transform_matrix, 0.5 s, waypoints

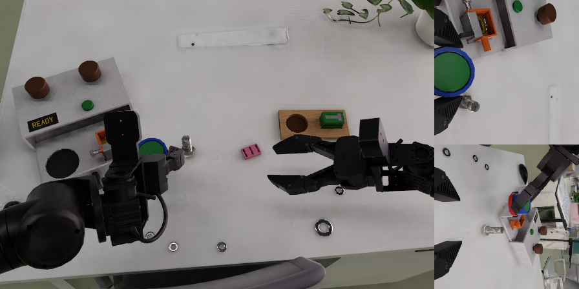R 446 -104 101, 27 84 -47, 95 -31 0, 59. L 488 138 102, 64 -1 -77, -1 -100 0, 70. Camera 147 37 767, 47 -4 -88, -8 -100 0
right matrix: 0.147 0.951 0.272 0.446 0.449 -0.309 0.839 -0.104 0.881 -0.001 -0.472 0.101; gripper: 0.059
left matrix: 0.767 -0.009 0.641 0.488 -0.006 -1.000 -0.006 0.138 0.641 0.000 -0.767 0.102; gripper: 0.070

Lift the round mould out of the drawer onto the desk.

right matrix: 0.146 0.951 0.271 0.446 0.449 -0.308 0.839 -0.104 0.881 -0.001 -0.472 0.101; gripper: 0.060
left matrix: 0.743 -0.247 0.623 0.479 -0.189 -0.969 -0.159 0.081 0.643 0.001 -0.766 0.076; gripper: 0.028
